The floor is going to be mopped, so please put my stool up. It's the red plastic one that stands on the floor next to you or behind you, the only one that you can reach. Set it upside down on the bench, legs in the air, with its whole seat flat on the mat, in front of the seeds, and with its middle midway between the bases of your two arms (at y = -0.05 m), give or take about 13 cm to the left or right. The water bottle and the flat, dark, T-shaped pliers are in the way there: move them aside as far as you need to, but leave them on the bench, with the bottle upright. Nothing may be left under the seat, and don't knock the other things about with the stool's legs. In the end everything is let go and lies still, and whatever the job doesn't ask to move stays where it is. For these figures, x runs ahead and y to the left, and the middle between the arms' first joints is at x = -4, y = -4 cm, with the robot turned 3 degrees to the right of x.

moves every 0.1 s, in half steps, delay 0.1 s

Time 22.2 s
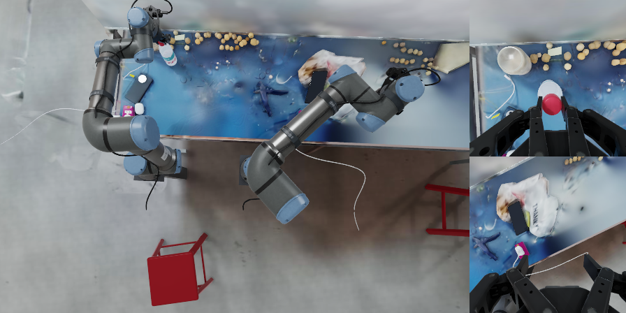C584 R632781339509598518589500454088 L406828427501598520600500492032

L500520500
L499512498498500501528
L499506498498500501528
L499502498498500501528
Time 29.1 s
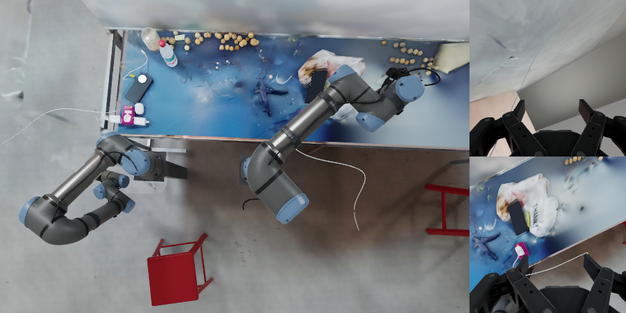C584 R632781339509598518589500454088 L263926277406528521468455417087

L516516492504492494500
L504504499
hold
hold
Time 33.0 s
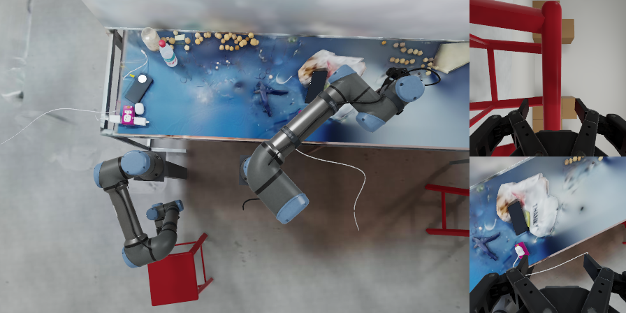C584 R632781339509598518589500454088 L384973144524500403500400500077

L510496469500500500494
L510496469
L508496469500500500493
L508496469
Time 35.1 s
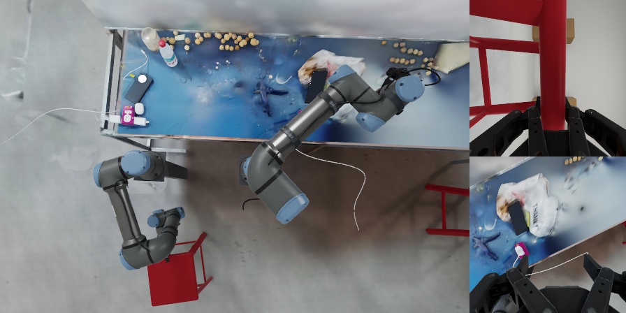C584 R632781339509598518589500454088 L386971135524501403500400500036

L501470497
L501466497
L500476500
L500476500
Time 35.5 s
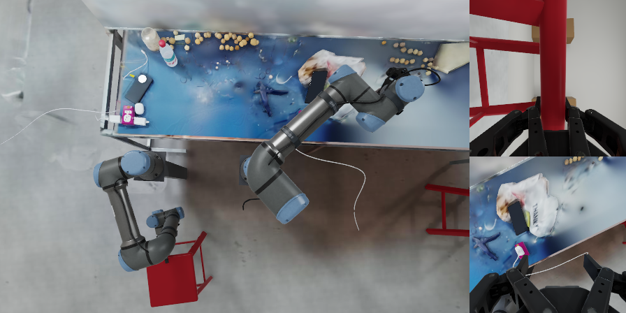C584 R632781339509598518589500454088 L386966135524501403500400499037

L500474500
L501474497
L501474497
L501474497
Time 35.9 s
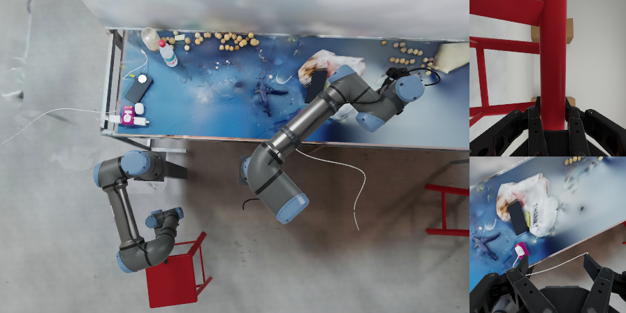C584 R632781339509598518589500454088 L386962135524501403500400500037

L500476500
L501474497
L500472500
L501476497
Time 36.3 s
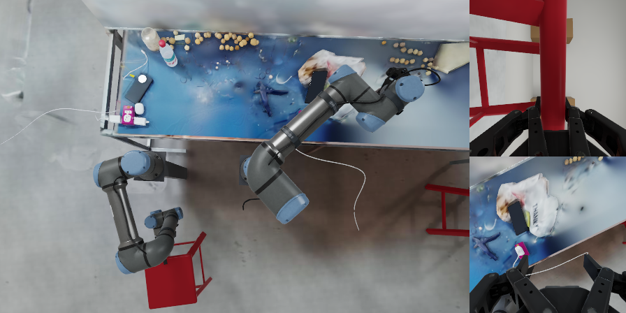C584 R632781339509598518589500454088 L386958135524501403500400499037

L501476497
L501474497
L500474500
L500488500
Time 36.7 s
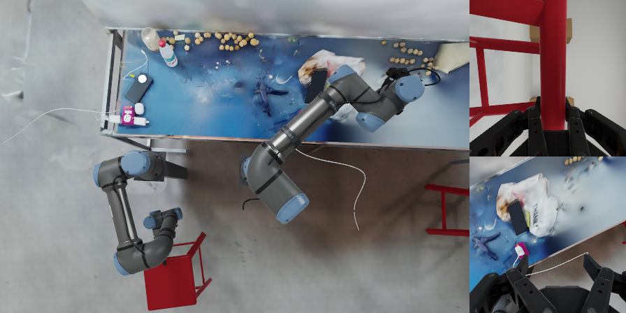C584 R632781339509598518589500454088 L386953134524500403500400500037

hold
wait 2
L500496494497502499490
L494488485496506500490
L485478471494512502490
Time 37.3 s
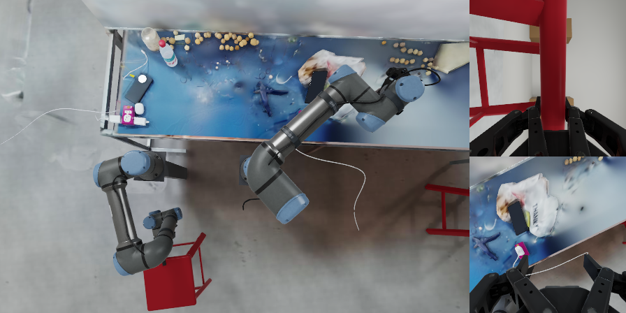C584 R632781339509598518589500454088 L386952134524500403500400500037

L477466457493516505490
L470454443491522505490
L462440433489526504490
L453430428487532505490
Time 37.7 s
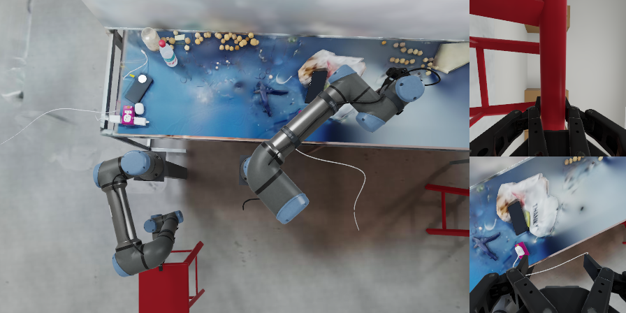C584 R632781339509598518589500454088 L381946126513496401503400505037

L448418424485538506490
L441410424485542506490
L439402429487546505490
L435396435488548502490
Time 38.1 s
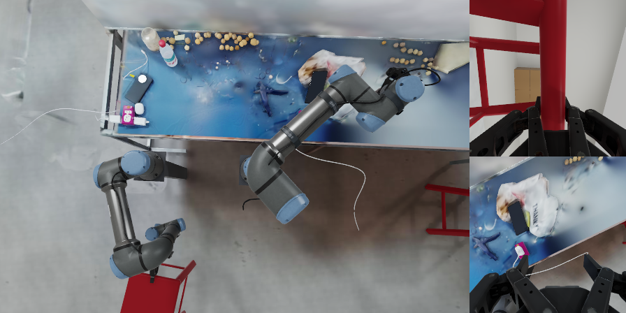C584 R632781339509598518589500454088 L371931113489487402509401512037

L434392444490552502490
L431390453491552499490
L433388465492554497490
L437390479495556493490
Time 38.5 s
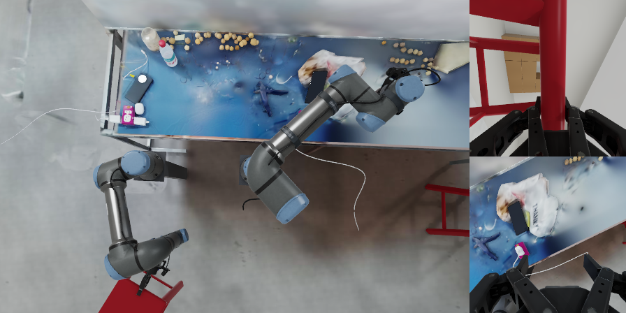C584 R632781339509598518589500454088 L358911103458481412514402515037

L443394491498558490490
L450400504501556485490
L459406516504554481490
L470414528507554478490
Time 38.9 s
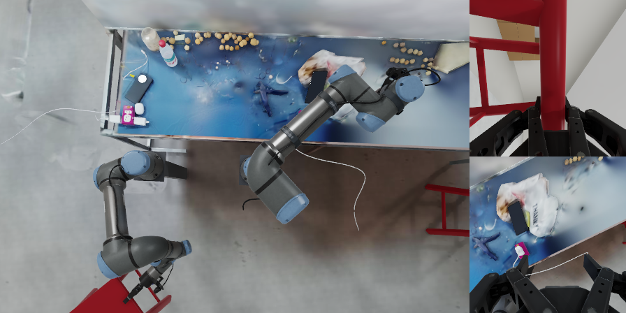C584 R632781339509598518589500454088 L348892102428484433511401511037

L480422538510552477490
L492430546509548473490
L502436551510544470490
L514442555513542467490
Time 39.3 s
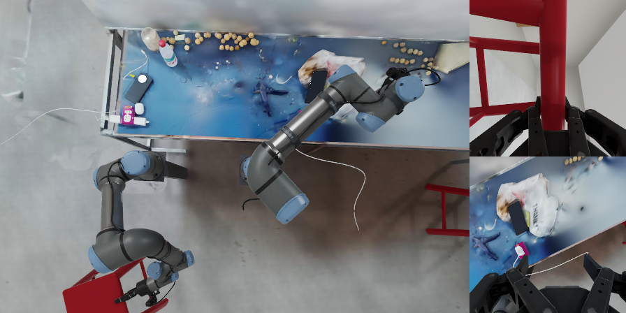C584 R632781339509598518589500454088 L344878109408500460498400504037

L523450555515538466490
L532454556515532466490
L538458556513528467490
L544462554513524467490
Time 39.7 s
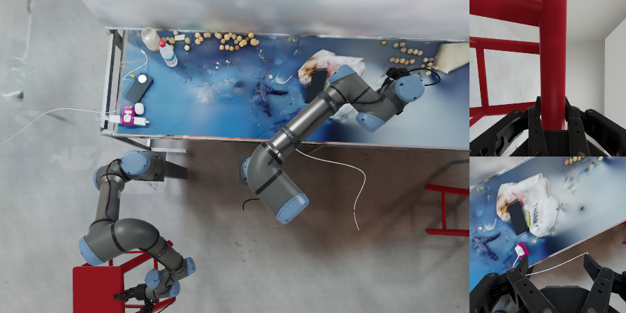C584 R632781339509598518589500454088 L348869120404523483477403499037

L547464551514522469490
L547468546515518471490
L543470541512516474490
L539476535509512478490
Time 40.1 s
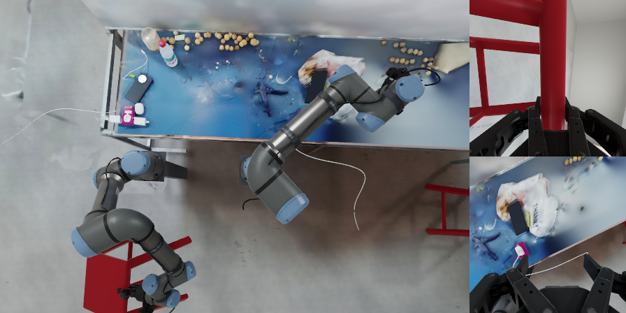C584 R632781339509598518589500454088 L356863129409542499458410495037

L532480528507508480490
L527484520506506487490
L516490513503504492490
L507494506
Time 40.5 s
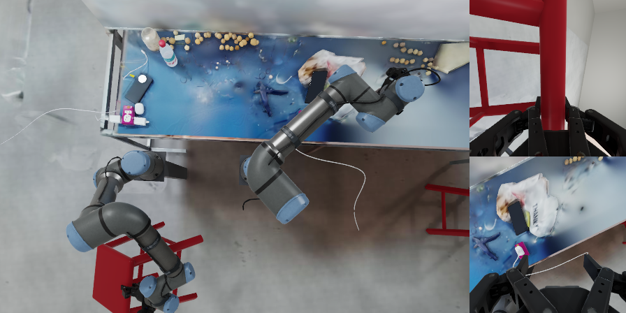C584 R632781339509598518589500454088 L362860133415553506447415495037

hold
hold
hold
hold
hold
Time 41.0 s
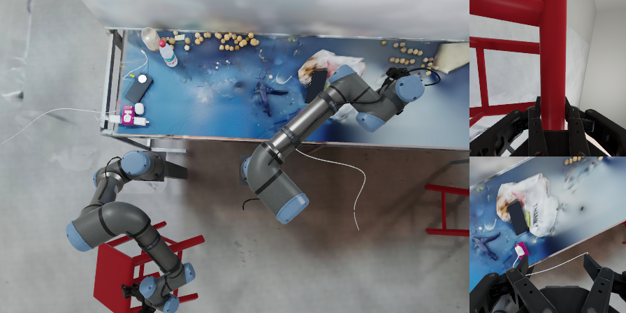C584 R632781339509598518589500454088 L362859134416553507446416495037

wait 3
L494498502499502498490
L473488508497512497490
L441474520493528492490
L408458533488546490490
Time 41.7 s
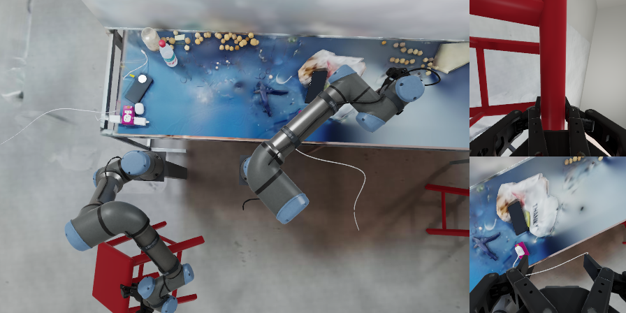C584 R632781339509598518589500454088 L360858135417554510445416498037

L385442548482560487490
L364426564480574486490
L351410586477586485490
L344394608475598486490
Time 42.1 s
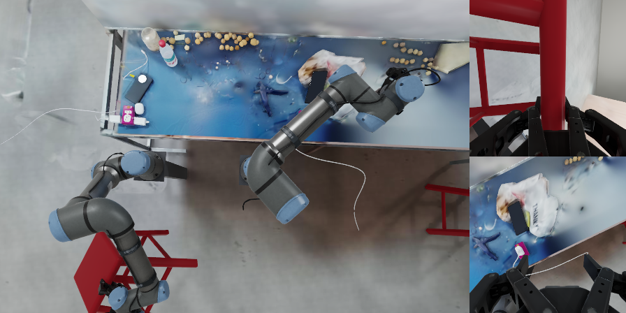C584 R632781339509598518589500454088 L338847144430563534444422528037

L346380631472606489490
L354366651473614491490
L366354671474620493490
L386344684476626494490
